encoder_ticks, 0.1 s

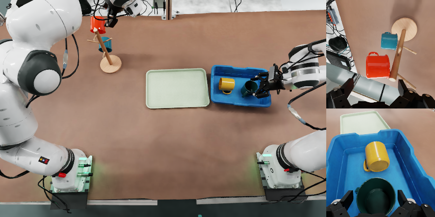R joints 23 5 -28 -157 83 134 -153, 386 -435 65, 21 67 -71, 96 -29 0, 89. L joints -22 29 -17 -76 47 86 37, 635 316 346, 19 63 -75, -95 -7 -30, 89. Camera -116 36 1043, 37 1 -93, -2 -100 -2
2308,2102,1726,260,2994,3572,305,89,1797,2375,1854,1184,2586,3027,2470,89

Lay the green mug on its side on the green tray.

2313,2121,1732,271,2998,3583,305,89,1797,2375,1854,1184,2586,3027,2470,89
